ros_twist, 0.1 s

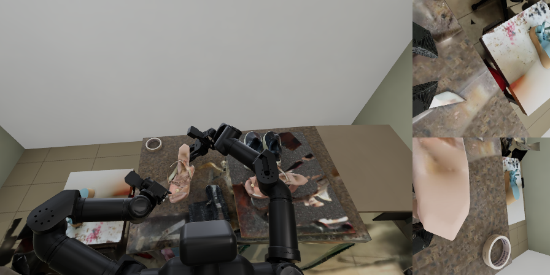R 612 96 79, 8 70 -71, 99 -11 0, 34. L 358 262 62, 20 32 -93, 85 -53 0, 37. Camera -79 -5 1009, 66 -2 -75, -5 -100 -1

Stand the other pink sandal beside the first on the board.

right_twist: {linear: {x: 0.000, y: 0.000, z: 0.000}, angular: {x: 0.00, y: 0.00, z: 0.00}}
right_gripper: {position: 0.000}
left_twist: {linear: {x: 0.000, y: 0.000, z: 0.000}, angular: {x: 0.00, y: 0.00, z: 0.00}}
left_gripper: {position: 0.038}
